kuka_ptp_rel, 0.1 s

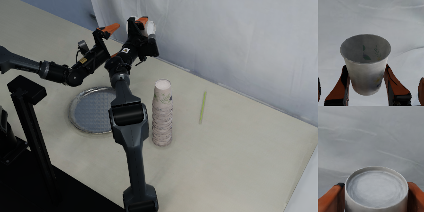R joints 36 102 -82 68 -39 14, 469 -15 379, 99 15 3, 6 -22 -97, 62. L joints -48 93 -56 -41 -53 -63, 390 42 360, 95 -24 21, -16 20 97, 100. Camera -496 -666 1215, 59 36 -72, 53 -85 0

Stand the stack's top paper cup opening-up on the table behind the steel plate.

R: PTP_REL {A1 -0.06, A2 -0.01, A3 0.03, A4 -0.08, A5 0.05, A6 0.06}
R: GRIP(51.0)
